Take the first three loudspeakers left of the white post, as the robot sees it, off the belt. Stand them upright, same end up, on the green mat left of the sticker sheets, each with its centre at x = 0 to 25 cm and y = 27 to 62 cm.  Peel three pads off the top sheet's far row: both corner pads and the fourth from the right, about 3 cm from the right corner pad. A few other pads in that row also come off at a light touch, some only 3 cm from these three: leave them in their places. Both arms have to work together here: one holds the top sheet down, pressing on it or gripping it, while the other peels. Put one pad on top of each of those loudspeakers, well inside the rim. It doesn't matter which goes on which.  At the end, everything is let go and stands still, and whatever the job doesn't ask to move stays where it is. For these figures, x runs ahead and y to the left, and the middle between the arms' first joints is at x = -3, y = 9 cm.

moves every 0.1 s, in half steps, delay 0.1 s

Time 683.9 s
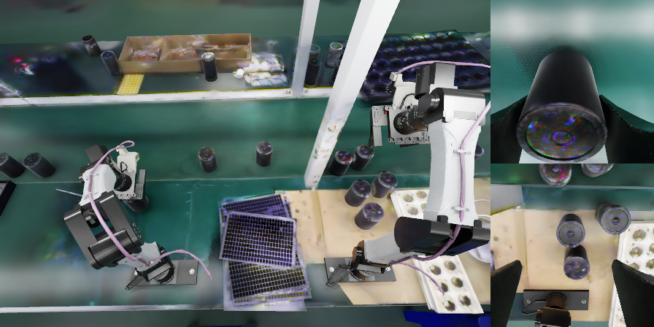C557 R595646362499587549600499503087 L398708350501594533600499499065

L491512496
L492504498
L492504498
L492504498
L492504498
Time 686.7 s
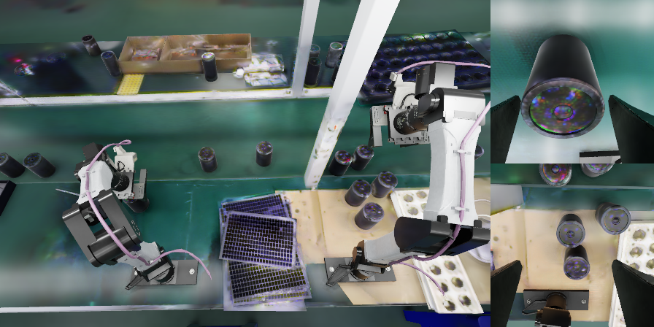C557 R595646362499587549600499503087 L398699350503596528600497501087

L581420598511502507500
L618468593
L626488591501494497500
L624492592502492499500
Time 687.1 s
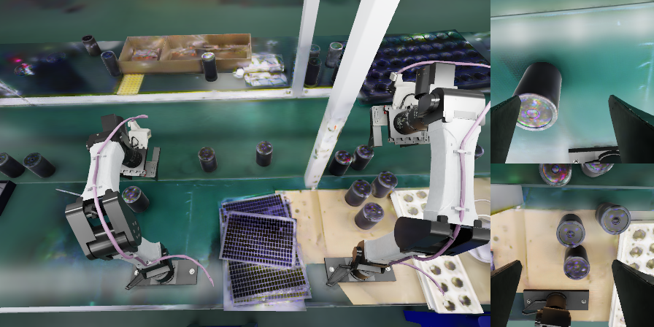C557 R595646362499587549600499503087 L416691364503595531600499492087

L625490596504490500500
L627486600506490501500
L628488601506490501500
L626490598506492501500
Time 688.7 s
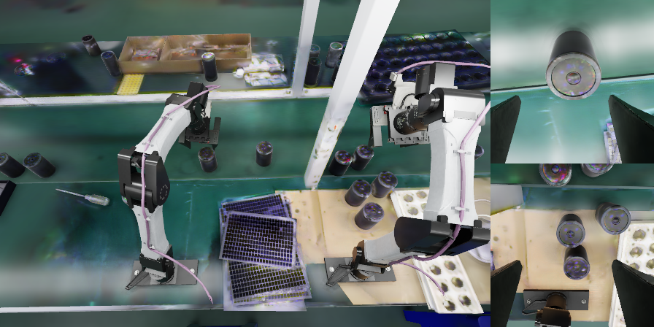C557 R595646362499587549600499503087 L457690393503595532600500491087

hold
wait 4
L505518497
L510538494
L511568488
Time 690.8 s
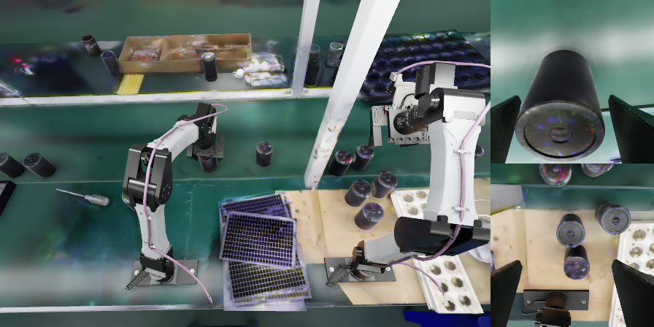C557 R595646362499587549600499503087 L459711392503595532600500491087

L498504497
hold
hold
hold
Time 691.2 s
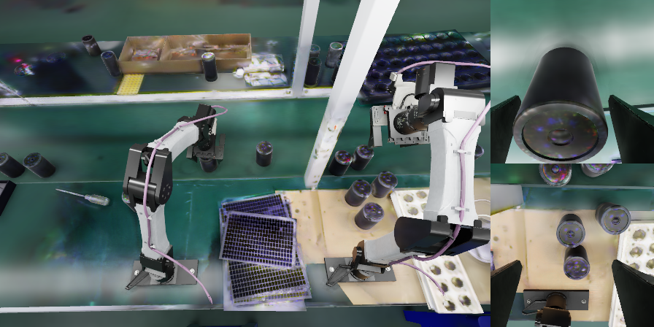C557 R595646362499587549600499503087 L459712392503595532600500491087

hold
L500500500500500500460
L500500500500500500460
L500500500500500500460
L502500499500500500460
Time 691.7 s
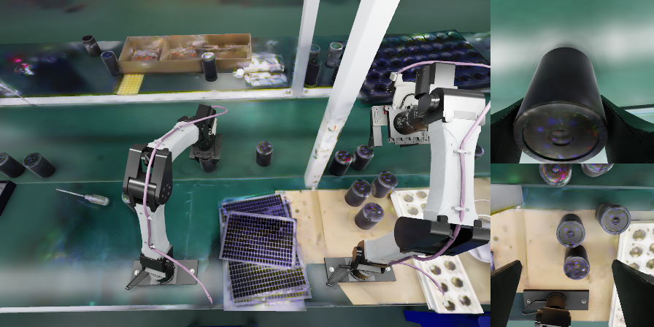C557 R595646362499587549600499503087 L459712392502595532600500491065

L500500500500500500460
L500500500500500500460
L500474500
L502448499
L496410498
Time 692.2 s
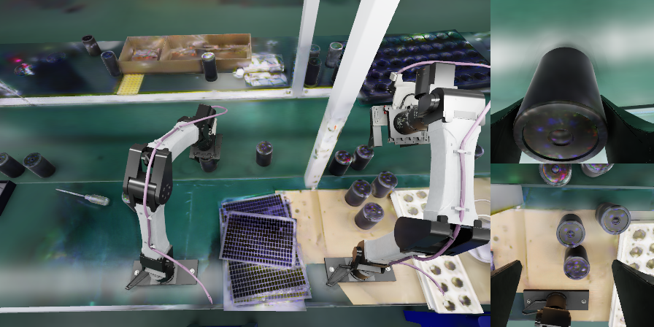C557 R595646362499587549600499503087 L458711389501596528600501491065

L496372509510500496490
L470378490518496495490
L440396457522494493490
L412426416518492495490
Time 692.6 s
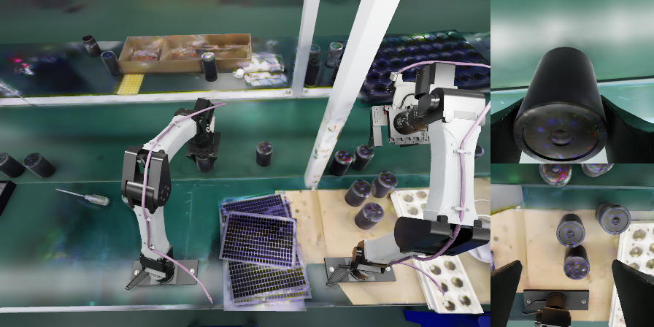C557 R595646362499587549600499503087 L455701384501596526600502492065

L396454400514492496490
L398474394510494496490
L399482393508496497490
L405486399511498498490
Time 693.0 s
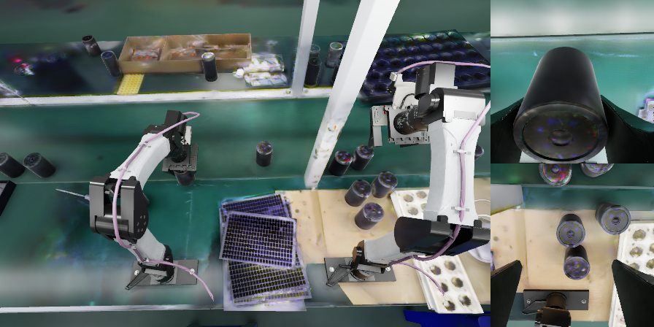C557 R595646362499587549600499503087 L439698367499596528600502500065

L410490403512498497490
L435514430511502498490
L458540456511506498490
L484548482508510497490
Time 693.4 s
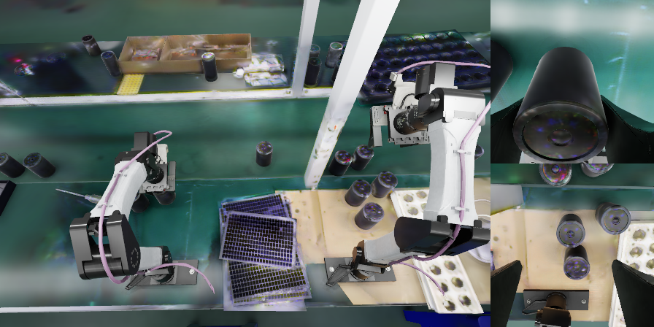C557 R595646362499587549600499503087 L424703351497595531600501505065

L495542489503508498490
L501526502506508498490
L500520507506504498490
L500510504503504498490
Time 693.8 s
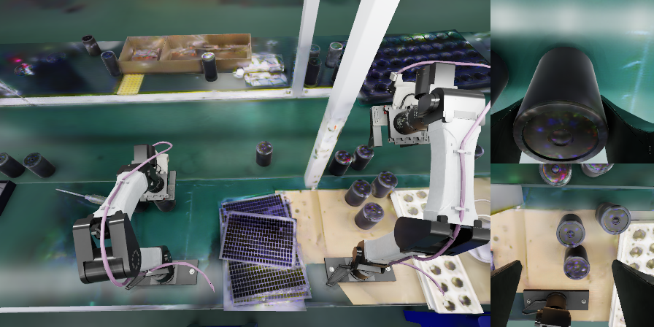C557 R595646362499587549600499503087 L423710349498595531600502503065

L501506502
L501506502
L501506502
L501506502
L501506502
L501506502
L501506502
L501506502
L501506502
L501506502
L501506502
L501506502
L501506502502502496523
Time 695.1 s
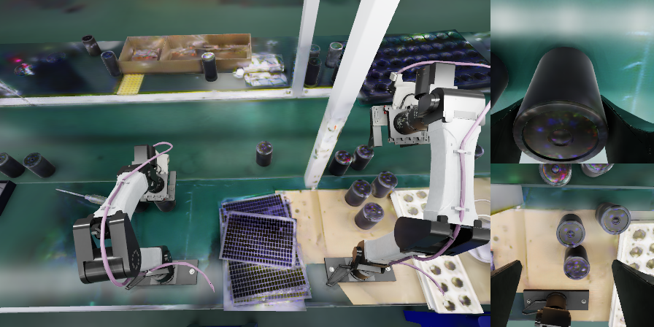C557 R595646362499587549600499503087 L423710349498595531600502502065

L501506502502502496523
L503504501502502496520
hold
hold
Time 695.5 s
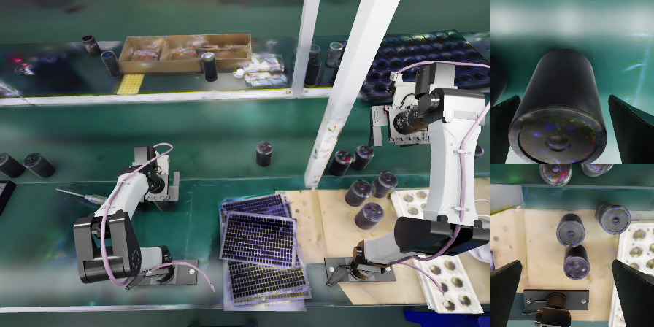C557 R595646362499587549600499503087 L423711349499595532600501502087

hold
hold
L498470508
L498444515
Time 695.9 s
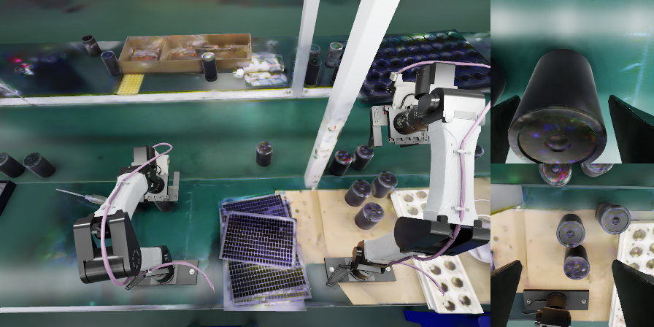C557 R595646362499587549600499503087 L424711349500595531600500501087

L504394536
L509354563511500502500
L554380582517502501500
L602426590518508503500
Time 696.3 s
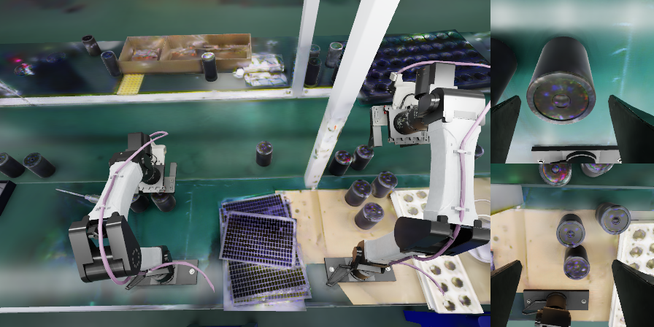C557 R595646362499587549600499503087 L425696353501595531600499500087

L636472580513506501500
L638486581513502501500
L638484583515498502500
L637482586518496503500
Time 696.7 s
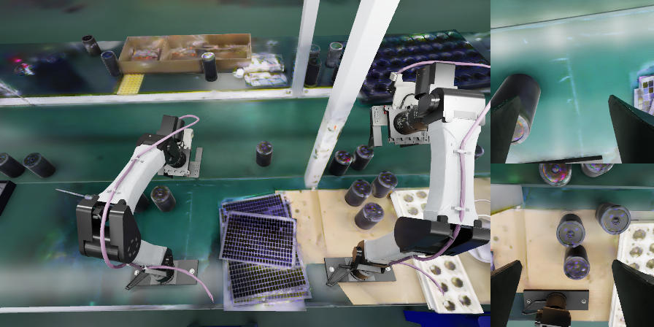C557 R595646362499587549600499503087 L450693366506593536599498487087

L640482587520496502500
L640484587520496502500
L642484586519498500500
L642484586519500500500
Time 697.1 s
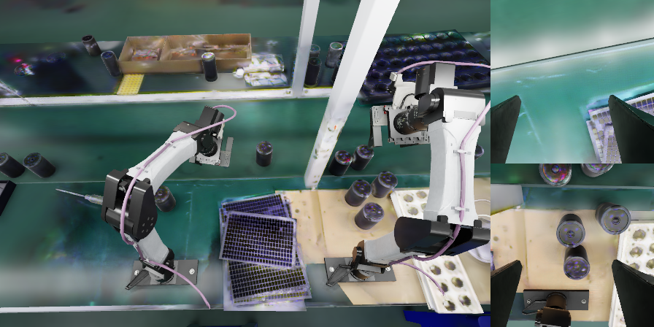C557 R595646362499587549600499503087 L474693379509590542598499482087

L644484586519500500500
L646484585521502499500
L640486579519502500500
L633490572517502501500
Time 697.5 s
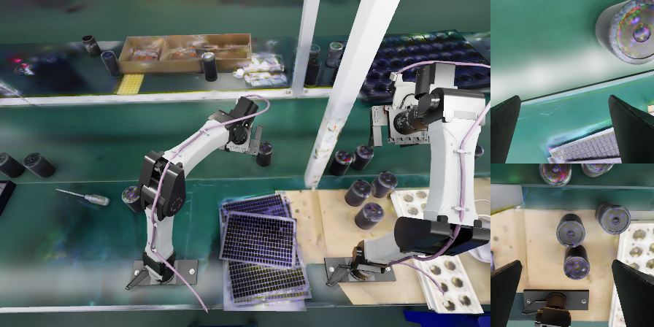C557 R595646362499587549600499503087 L499693392513587548597498476087

L605490557515500502500
L576492542513500501500
L541488524510496501500
L520486516508494502500
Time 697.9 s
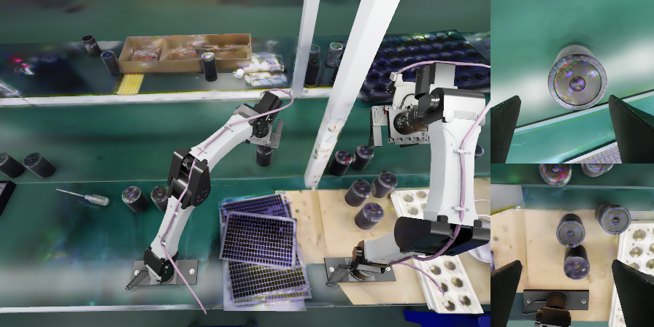C557 R595646362499587549600499503087 L512693399515585551596499473087

L509488506507494503500
L510492505507496503500
L509496504506496501500
L509496504506496501500
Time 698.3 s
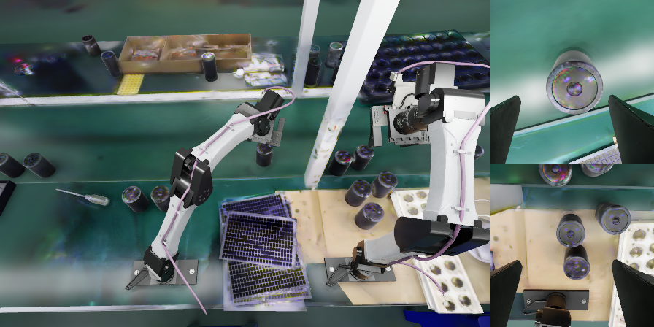C557 R595646362499587549600499503087 L512692400515584552597500474087

L509498504
L507498503
L504498502
hold
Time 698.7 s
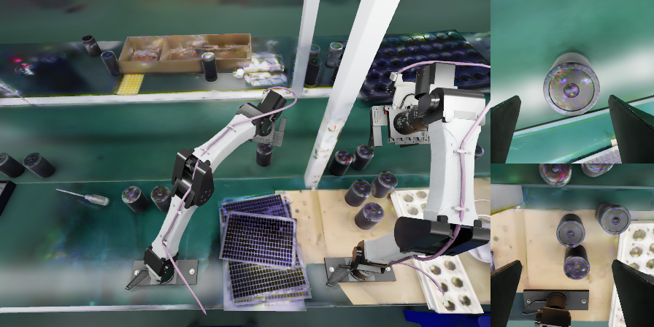C557 R595646362499587549600499503087 L513692400513583554597501475087

hold
hold
hold
L509526499
L515550498
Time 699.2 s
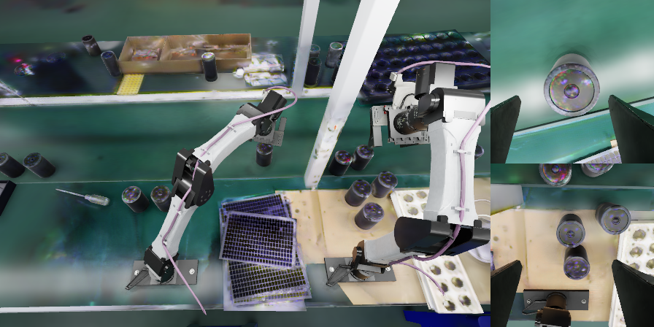C557 R595646362499587549600499503087 L514691402514582556597500476087

L505588490495500503500
L493618478489500509500
L487606480489500509500
L484584482491500508500
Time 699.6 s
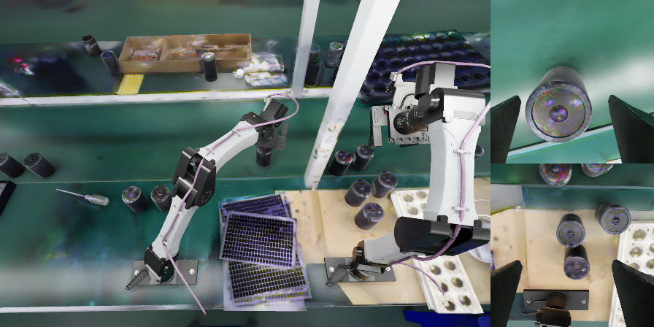C557 R595646362499587549600499503087 L517703402515581556597499475087

L485554484493500507500
L486534485494500506500
L489526486496500505500
L489524486494500506500
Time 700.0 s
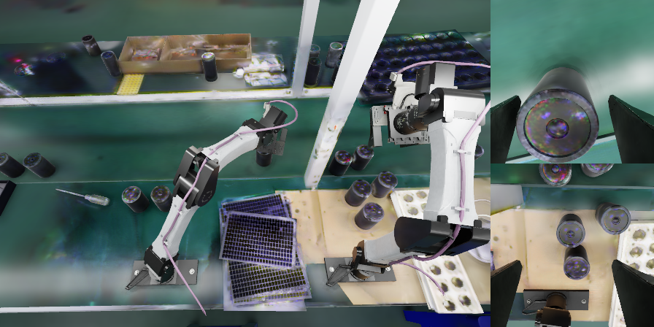C557 R595646362499587549600499503087 L517707402515581556597499476087

L488522484494500506500
L488520484493500504500
L489518486493500504500
L494508490
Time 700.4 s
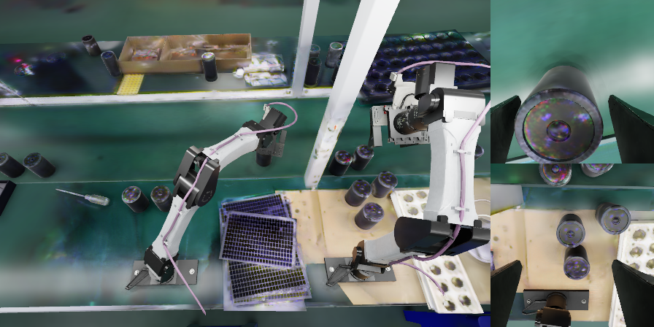C557 R595646362499587549600499503087 L515710401513583555597501476087

L498500497
hold
hold
hold
